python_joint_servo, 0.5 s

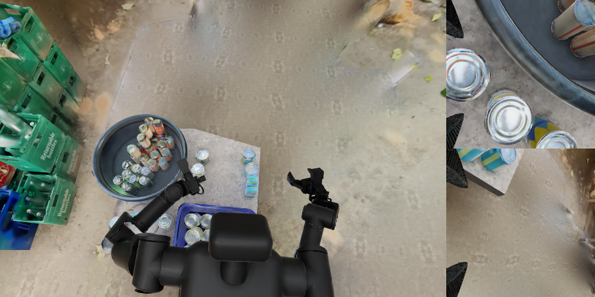R joints 8 -7 -18 -116 11 47 41, 475 -334 184, 77 22 -60, 26 -96 -1, 95. L joints -9 39 -35 -106 104 20 79, 375 223 86, 25 14 -96, 50 -87 0, 95. Camera 53 41 1378, 39 2 -92, 8 -100 2
right.servo_j([0.141, -0.130, -0.316, -2.021, 0.196, 0.812, 0.716])
right.gripper.move(0.095)
left.servo_j([-0.162, 0.689, -0.615, -1.857, 1.817, 0.351, 1.381])
left.gripper.move(0.095)

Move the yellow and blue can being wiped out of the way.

left.servo_j([-0.162, 0.675, -0.632, -1.803, 1.784, 0.348, 1.331])
left.gripper.move(0.094)
